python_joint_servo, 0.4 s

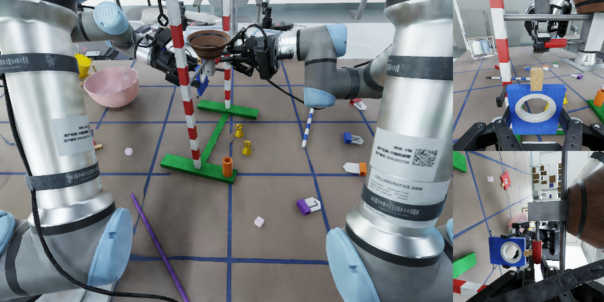R joints 92 -64 118 -195 -23 -128, 548 26 249, 27 93 -25, 7 24 97, 14. L joints -82 -124 -87 -107 32 144, 583 90 156, -26 -90 -34, -96 28 0, 72. Camera -133 -7 579, 68 2 -73, 2 -100 -2
right.servo_j([1.605, -1.120, 2.058, -3.398, -0.400, -2.226])
right.gripper.move(0.014)
left.servo_j([-1.430, -2.166, -1.515, -1.869, 0.553, 2.506])
left.gripper.move(0.072)

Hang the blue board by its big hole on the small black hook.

right.gripper.move(0.000)
left.servo_j([-1.498, -2.266, -1.365, -1.840, 0.504, 2.412])
left.gripper.move(0.050)
